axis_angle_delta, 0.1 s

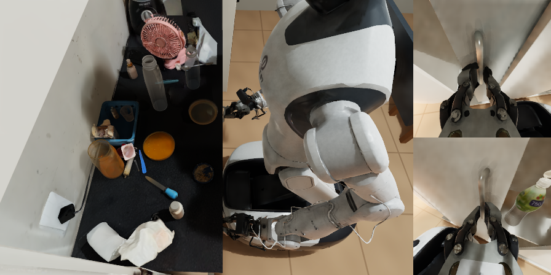R 196 -197 247, 90 40 -17, 40 -92 -1, 9. L 219 291 245, 98 -11 -17, -11 -99 -1, 10. Camera 259 476 1216, 2 -49 -87, -100 -3 0

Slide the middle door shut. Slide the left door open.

right position: 0.0 -6.6 -0.1; rotation: -0.19 0.02 -0.98 5.0; gripper: 0.4
left position: -0.1 -5.2 -0.1; rotation: -0.75 0.42 -0.50 0.8; gripper: 0.5
